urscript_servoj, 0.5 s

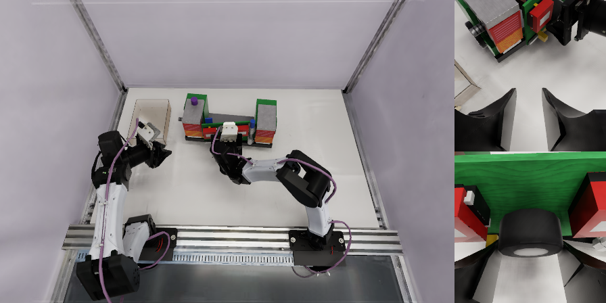R joints 56 114 63 25 50 20, 372 29 92, 96 5 -29, 5 -100 1, 66. L joints 12 48 42 -27 52 27, 258 237 218, 68 -65 -34, -69 -72 0, 32. Camera -173 12 956, 50 1 -87, 2 -100 -1
servoj([0.9811, 1.9908, 1.0975, 0.4300, 0.8754, 0.3511]) # right
rq_move(66) # right
servoj([0.2130, 0.8425, 0.7377, -0.4775, 0.9028, 0.4754]) # left
rq_move(163) # left

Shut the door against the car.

servoj([0.9791, 2.0842, 1.2435, 0.3237, 1.0048, 0.4336]) # right
rq_move(183) # right
rq_move(162) # left
